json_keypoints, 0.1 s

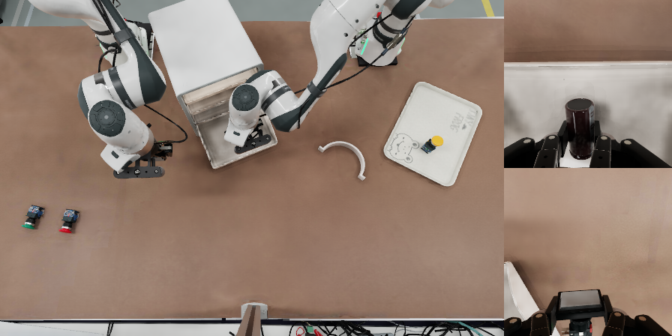R 520 -295 186, -16 -7 -98, 6 -100 6, 53. L 383 -31 44, -17 -8 -98, 38 -93 1, 31. Camera 867 25 1045, -33 -2 -94, 0 100 -3
{"right": {"points": [538.8, -287.4, 304.0, 517.3, -258.9, 183.7, 521.9, -331.5, 187.8]}, "left": {"points": [403.8, -22.4, 162.1, 392.9, -55.2, 44.3, 373.6, -7.7, 44.0]}}

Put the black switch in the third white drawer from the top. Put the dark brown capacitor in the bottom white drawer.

{"right": {"points": [540.5, -286.3, 303.6, 520.2, -277.8, 184.5, 522.2, -311.0, 186.4]}, "left": {"points": [404.2, -21.0, 157.3, 389.1, -38.8, 39.2, 381.4, -20.2, 39.1]}}
